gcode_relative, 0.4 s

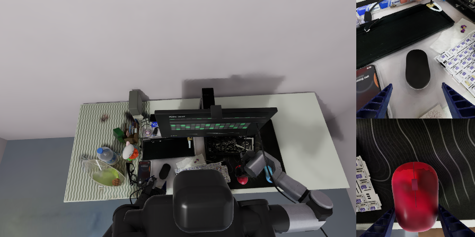R 200 -337 45, 0 1 -100, -1 -100 -1, 62. L 200 153 84, 72 -37 -58, -46 -89 0, 76. Camera 59 27 1268, 40 0 -92, -5 -100 -2

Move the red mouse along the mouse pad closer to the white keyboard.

T1 G91 G1 X-0.3 Y0.4 Z-11.6 A0.0 B0.0 C0.0 S20.9
T2 G91 G1 X0.0 Y0.0 Z0.0 A0.0 B0.0 C0.0 S77.5
